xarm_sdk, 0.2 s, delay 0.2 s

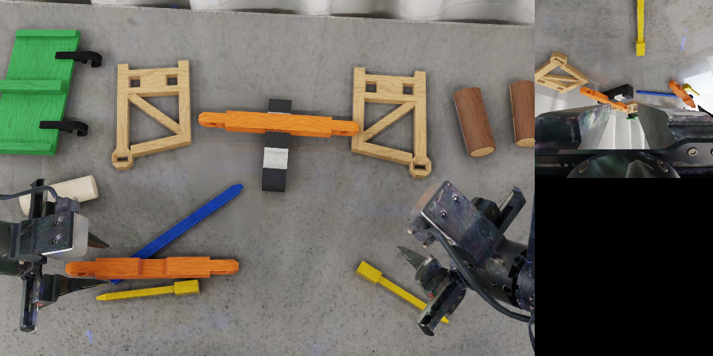R 358 -153 123, 44 57 -69, -78 62 1, 33. L 345 207 44, 3 -76 -65, 100 6 -4, 42. Camera 163 2 834, 35 1 -94, 2 -100 0
right.set_servo_cartesian([358.1, -152.9, 123.2, 179.1, 46.0, -129.1])
right.set_gripper_position(330)
left.set_servo_cartesian([344.8, 206.5, 44.2, -176.8, 49.6, 96.1])
left.set_gripper_position(420)

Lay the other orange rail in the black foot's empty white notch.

right.set_servo_cartesian([358.0, -153.2, 123.1, 179.0, 45.9, -129.2])
right.set_gripper_position(341)
left.set_servo_cartesian([345.6, 198.9, 31.8, -176.8, 50.1, 96.2])
